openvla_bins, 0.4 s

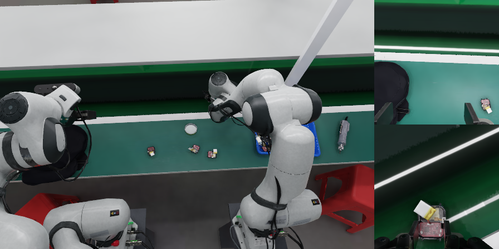R 170 -117 1318, 10 22 97, 92 34 -17, 35. L -394 -25 839, -5 2 100, 100 -8 5, 90. Camera 1113, 1 -48 -88

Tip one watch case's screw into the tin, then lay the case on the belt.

128 129 126 129 128 127 142 128 128 128 128 128 128 255
